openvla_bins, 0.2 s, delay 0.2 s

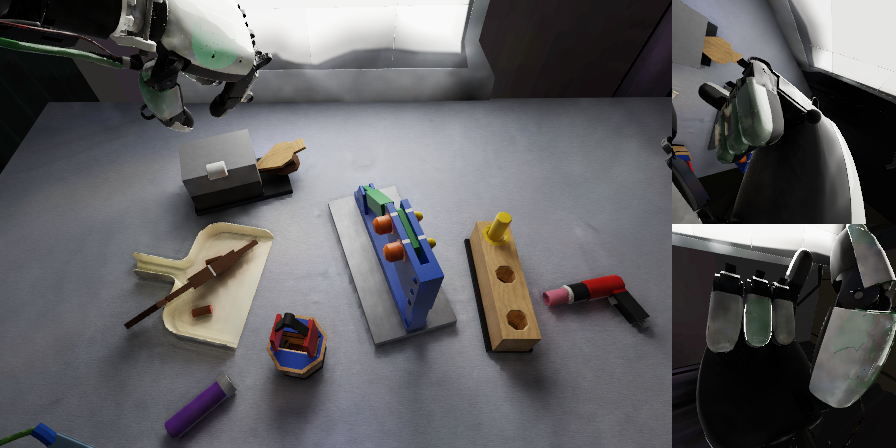R 281 -91 302, -58 -57 -58, -6 74 -67, 23, tips 47 96 69, 48 48 72, 23 73 8, 36 71 -7, 49 71 -22. L -159 -129 480, -2 68 73, 80 -42 42, 22, tips 28 -97 75, 28 -47 77, 18 -73 13, 35 -70 1, 50 -70 -13. Camera 500, -4 -57 -82

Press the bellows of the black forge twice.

128 128 128 128 128 128 75 128 128 128 128 128 128 128 128 128 128 128 128 128 128 128 121 132 123 129 131 131 75 128 128 128 128 128 128 128 128 128 128 128 128 128 128 128
